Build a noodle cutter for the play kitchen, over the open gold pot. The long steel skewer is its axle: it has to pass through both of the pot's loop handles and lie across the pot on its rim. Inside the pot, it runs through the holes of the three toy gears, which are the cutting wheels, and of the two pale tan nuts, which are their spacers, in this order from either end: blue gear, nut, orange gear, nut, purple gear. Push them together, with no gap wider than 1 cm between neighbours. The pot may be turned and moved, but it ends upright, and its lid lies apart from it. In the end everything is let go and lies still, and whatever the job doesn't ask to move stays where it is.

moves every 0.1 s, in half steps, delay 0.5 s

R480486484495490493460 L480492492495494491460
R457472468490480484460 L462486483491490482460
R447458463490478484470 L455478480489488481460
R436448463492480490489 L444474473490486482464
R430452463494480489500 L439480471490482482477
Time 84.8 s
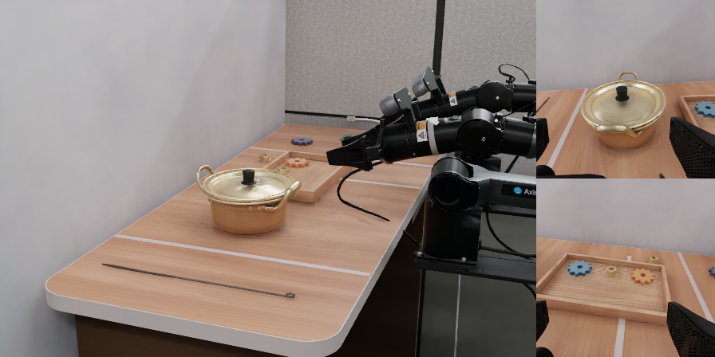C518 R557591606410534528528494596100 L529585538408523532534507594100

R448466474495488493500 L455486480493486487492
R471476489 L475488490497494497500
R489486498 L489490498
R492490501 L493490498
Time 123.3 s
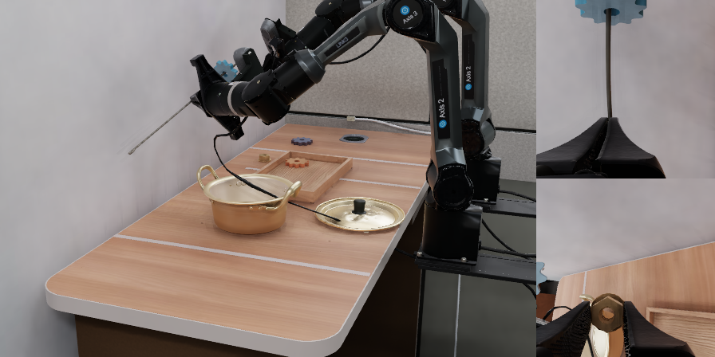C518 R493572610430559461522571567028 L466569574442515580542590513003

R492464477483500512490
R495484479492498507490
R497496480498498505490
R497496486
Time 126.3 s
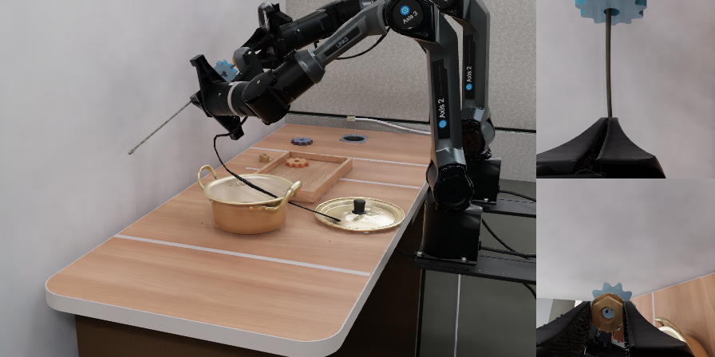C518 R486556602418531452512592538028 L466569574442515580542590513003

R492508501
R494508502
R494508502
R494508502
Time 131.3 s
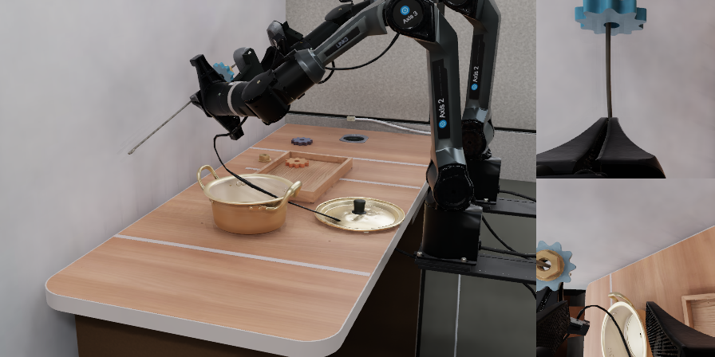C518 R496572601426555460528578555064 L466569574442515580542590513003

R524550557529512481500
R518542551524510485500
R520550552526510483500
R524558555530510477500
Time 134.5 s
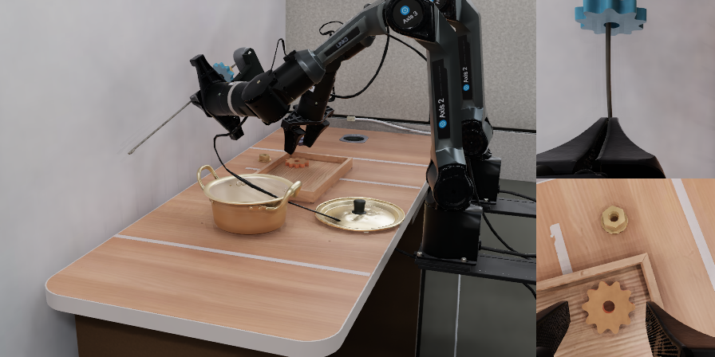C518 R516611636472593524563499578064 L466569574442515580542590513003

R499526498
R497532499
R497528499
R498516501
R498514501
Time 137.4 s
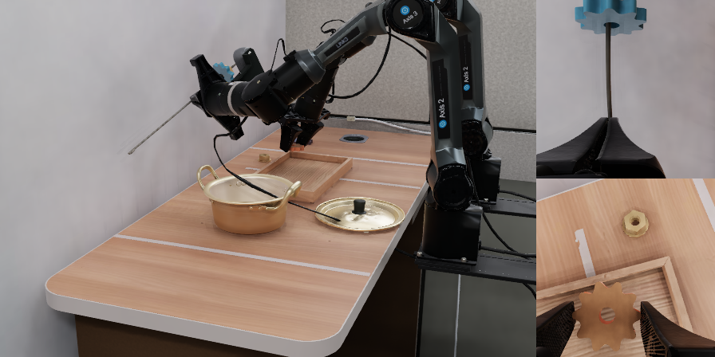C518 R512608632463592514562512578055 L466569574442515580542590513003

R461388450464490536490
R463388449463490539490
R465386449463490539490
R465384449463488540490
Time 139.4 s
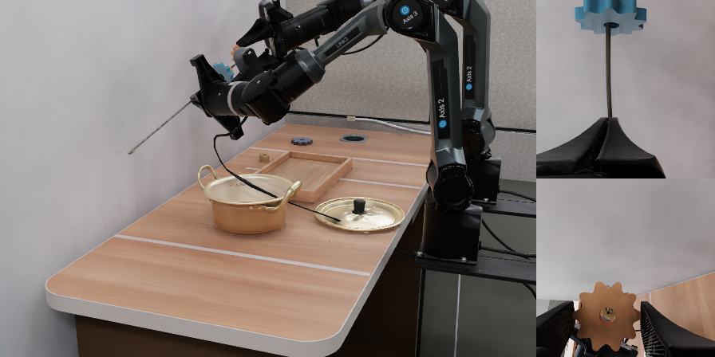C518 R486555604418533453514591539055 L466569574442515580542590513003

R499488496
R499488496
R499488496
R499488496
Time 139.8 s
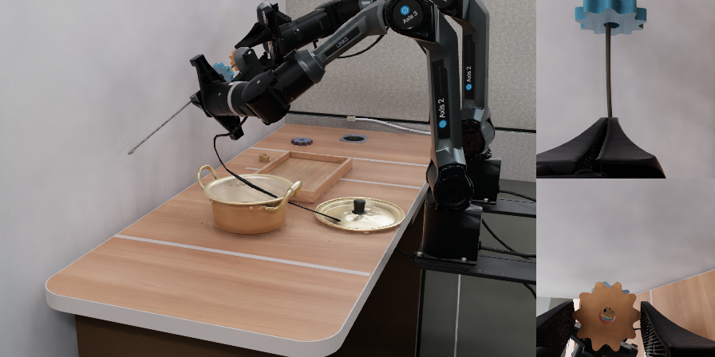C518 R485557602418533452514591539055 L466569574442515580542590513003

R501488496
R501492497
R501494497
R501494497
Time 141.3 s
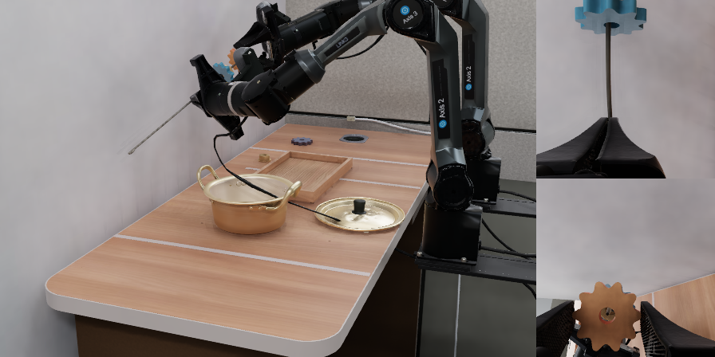C518 R485556602418531452512591539055 L466569574442515580542590513003

R495506491
R494508494
R492510494
R490514495
R490512495
R493512498
R496512499
R496512499
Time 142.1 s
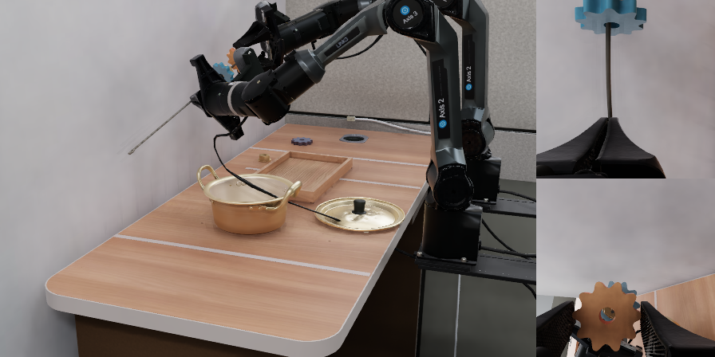C518 R484556600418530451511591539055 L466569574442515580542590513003

R496512499
R496512499
R496510501
R499508503
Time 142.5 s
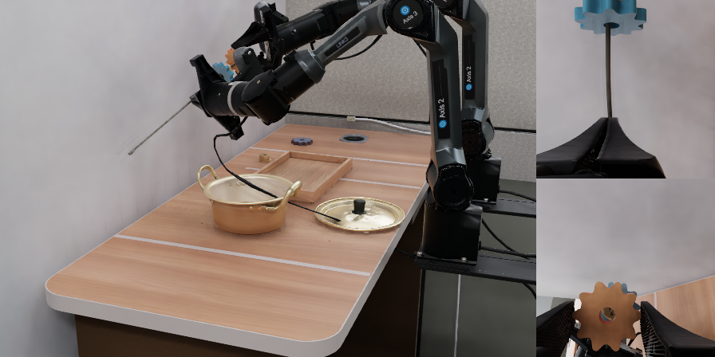C518 R484556599418530452511591539055 L466569574442515580543589514003

R499506504
R499504504
R499502504
R499502504
hold
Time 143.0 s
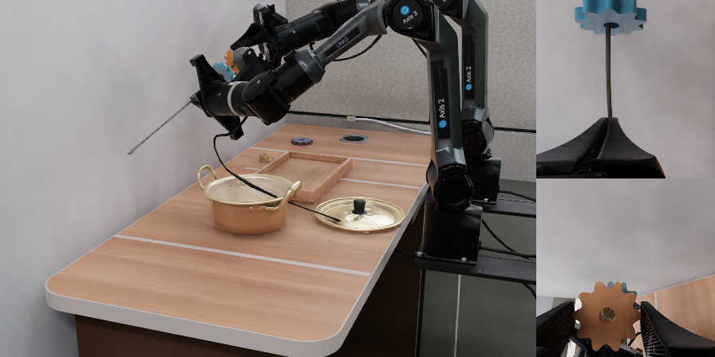C518 R483557599418530451511592539055 L466569574442515580542590513003

hold
hold
hold
R492504490
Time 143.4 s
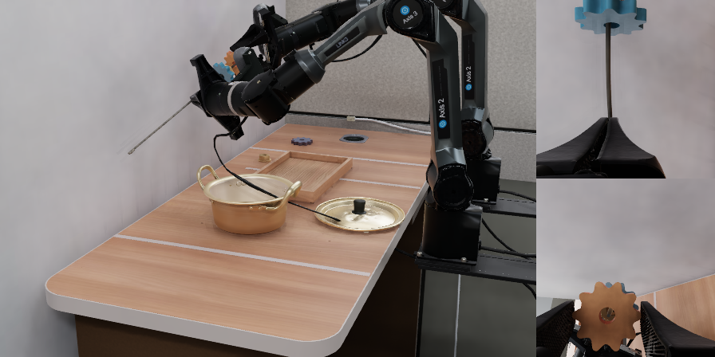C518 R483557599418531452512591539055 L466569574442515580542590513003

R487508481
R485510480
R486508479
R488506483
R490506484
R491506486
R491506486
R492506488
R492506488
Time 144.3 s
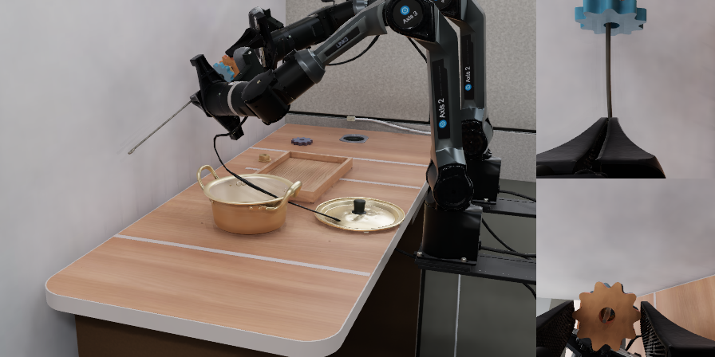C518 R481559596418531452512591539055 L466569574442515580542590513003

R495504493
R498502494
hold
hold
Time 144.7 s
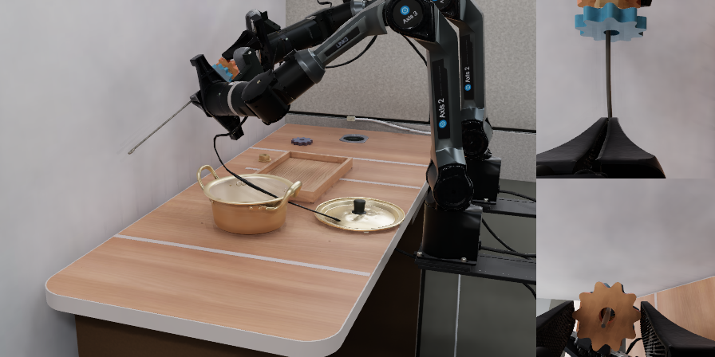C518 R480560594418531452512591539055 L466569574442515580542590513003

hold
R499500498500500500518
R499500498500500500518
R500500500500500500515
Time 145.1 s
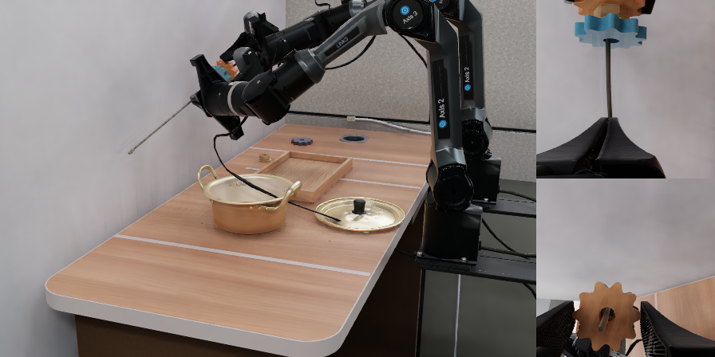C518 R479560593418531452512591539055 L466569574442515580542590513003

hold
hold
hold
hold
R529502505502500499500
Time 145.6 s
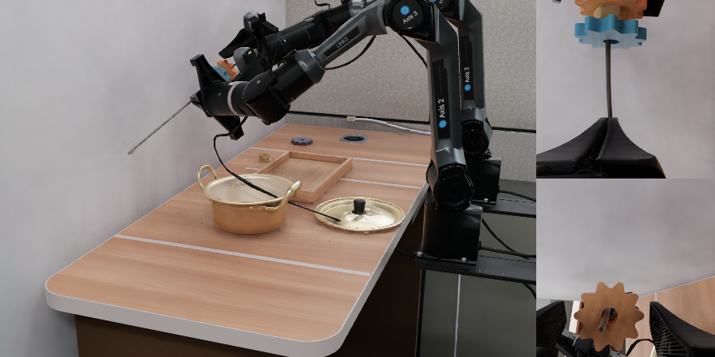C518 R479560593418531452512591539071 L466569574442515580542590513003

R560504509503500497500
R555498506
R547504520511498496500
R543520532519496489500
R538540548528496482477
R529550558531498479477
R519538548526498483488
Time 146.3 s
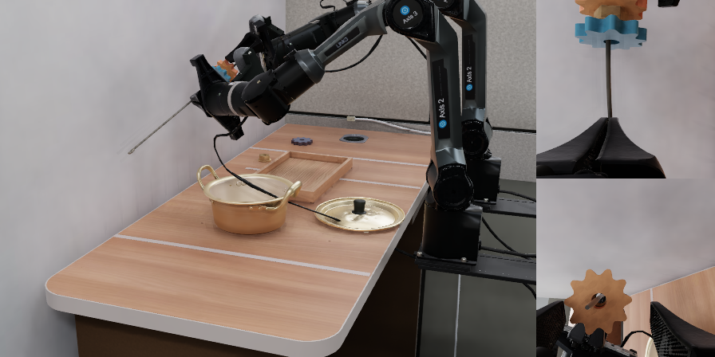C518 R483562593418533453514591539071 L466569574442515580542590513003

R512540551528498482500
R508550559528498477500
R508546552525500481500
R508550559525500481500
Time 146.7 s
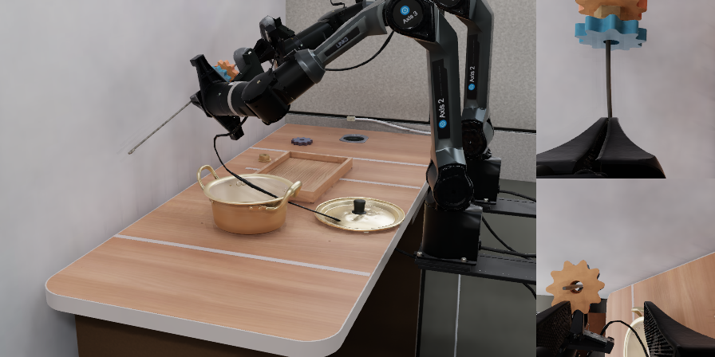C518 R489567600421543457520585548055 L466569574442515580542590513003

R509552562528500477500
R507544557525502481500
R509546562527502480500
R507550569529502479500
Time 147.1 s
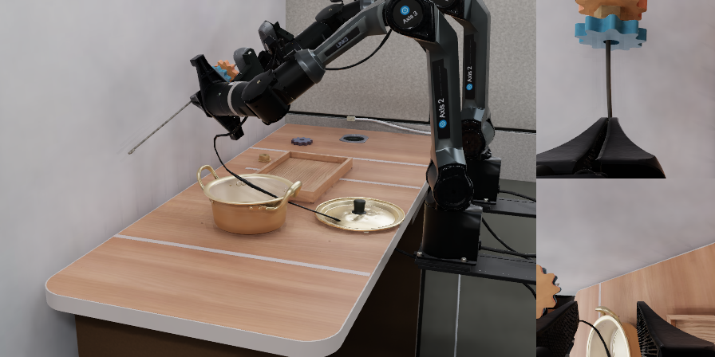C518 R491574608426557464527575561049 L466569574442515580542590513003

R505542564526504483500
R505546568528504482500
R504548573531504481500
R504540566528504484500
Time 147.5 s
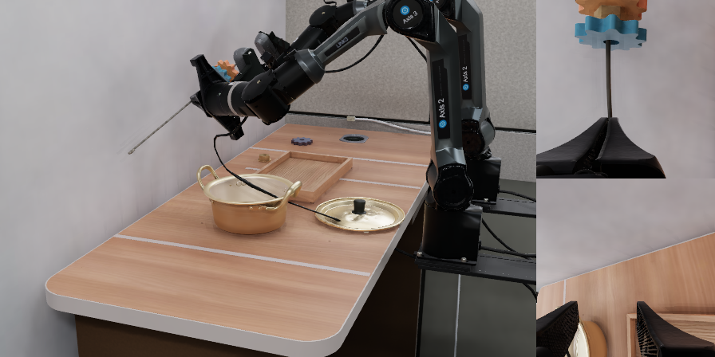C518 R492582615433568470533564569049 L466569574442515580542590513003

R506544570528504484500
R504546573529504481500
R504538566526504484500
R505540568530504483500
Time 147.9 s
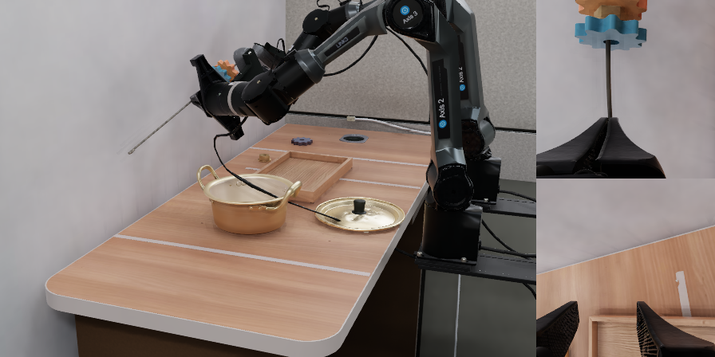C518 R493589623441578479539551577049 L466569574442515580542590513003

R504538566528504484500
R502536565529504486500
R499522547520502491500
R499516540517502494500
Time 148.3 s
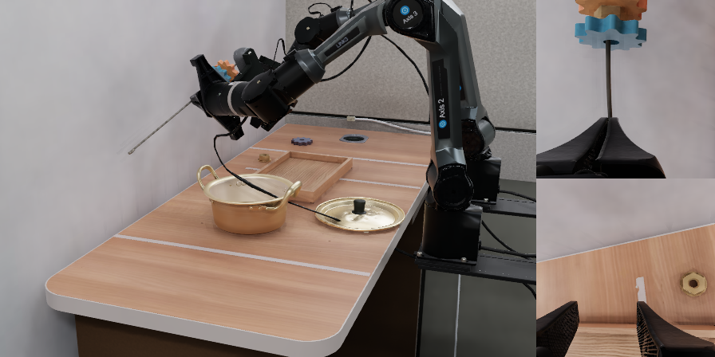C518 R495599633451587492544532584049 L466569574442515580542590513003

R497512535517502494500
R495512535517502494500
R497510533515502495500
R495506529511502496500
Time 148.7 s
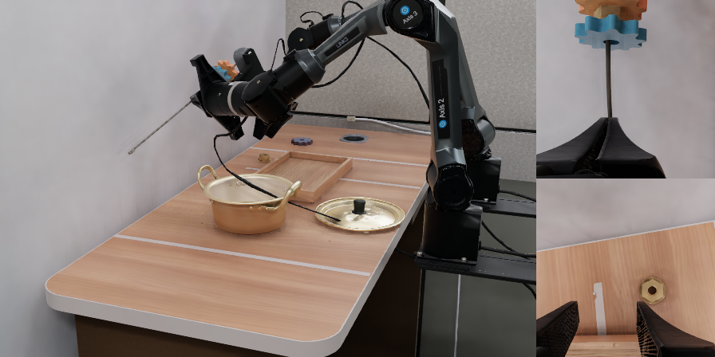C518 R496606642460591504547517587049 L466569574442515580542590513003

R494504525512502498500
R496504525512502498500
R496504525512502498500
R495504523510502499500
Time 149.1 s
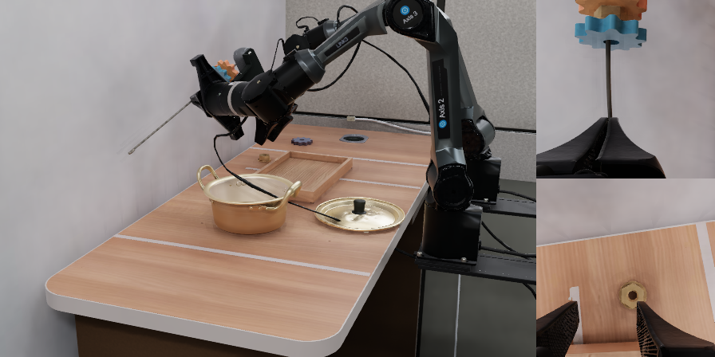C518 R497610646464593510547508588049 L466569574442515580542590513003

R493498517508500499500
R492494513507500502500
R493492511
R493492509
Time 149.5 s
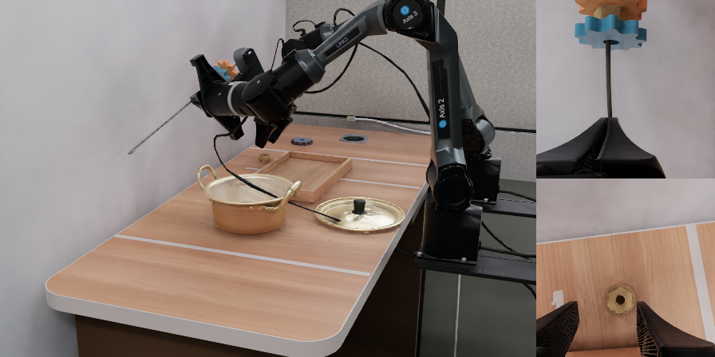C518 R497612649467593515548503588049 L466569574442515580542590513003

R493492509
R494492508
R494494508
R496496506
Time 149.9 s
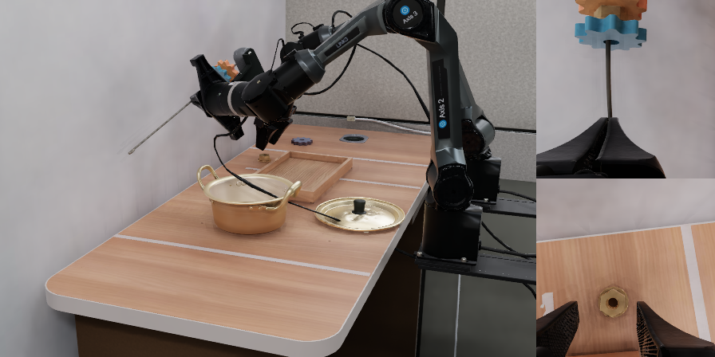C518 R497613651468593516547501588049 L466569574442515580542590513003

R497496503
hold
hold
hold
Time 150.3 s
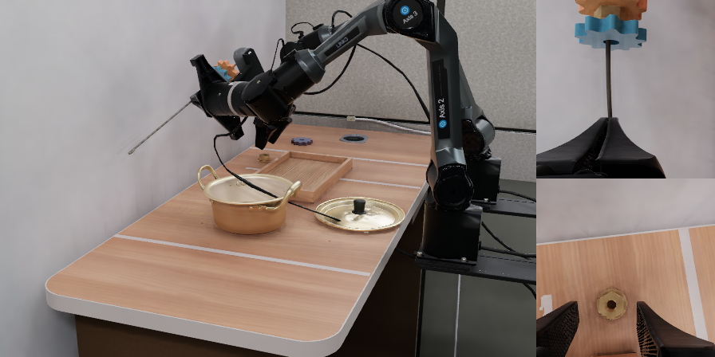C518 R497613651468593518548500588049 L466569574442515580542590513003

hold
R499514498
R499526498497502499500
R499532498
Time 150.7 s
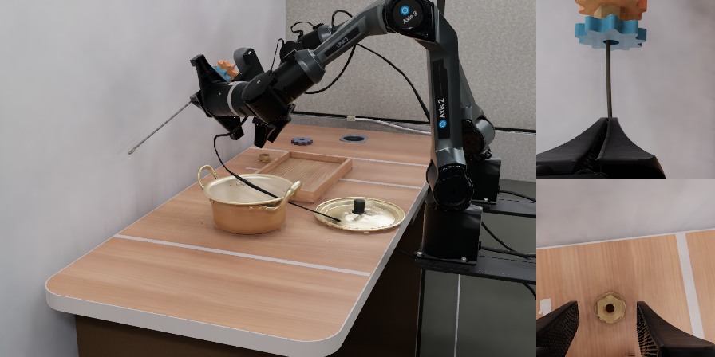C518 R496612652467593519548499588049 L466569574442515580542590513003

R503532497
R505528496
R505526496
R505524496
R505522496
R505520496
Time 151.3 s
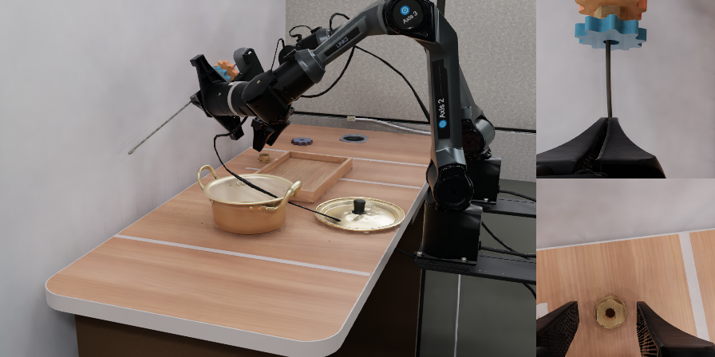C518 R496615652467593519548499588049 L466569574442515580542590513003

R506518498
R506514498
R505510496
R506508498
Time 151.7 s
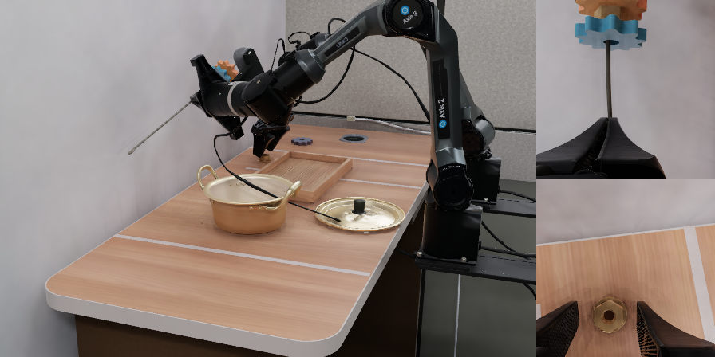C518 R496618652467593519548500588049 L466569574442515580542590513003

R506508498
R506506498
R504504499
hold
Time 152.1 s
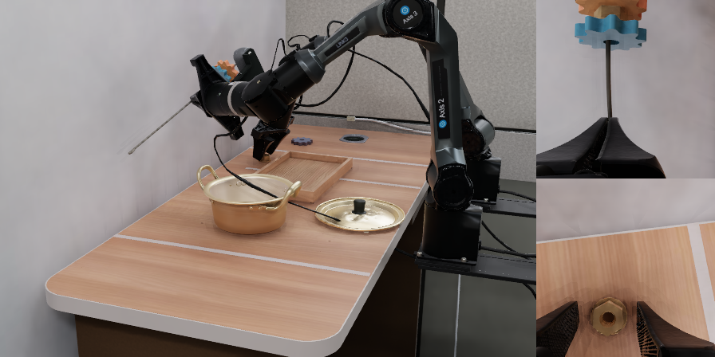C518 R496620652467593519548500588049 L466569574442515580542590513003

hold
hold
R500500500501502502460
R500500500501502502460
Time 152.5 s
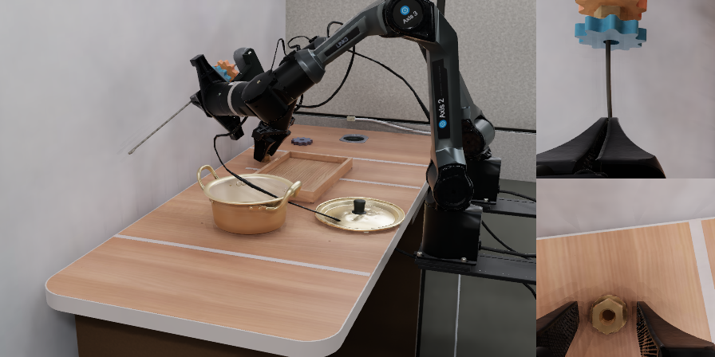C518 R496621652468593518548500588049 L466569574442515580542590513003

R500498500500500500466
R500498500500500500472
R500498500500500500472
R500498500500500500472
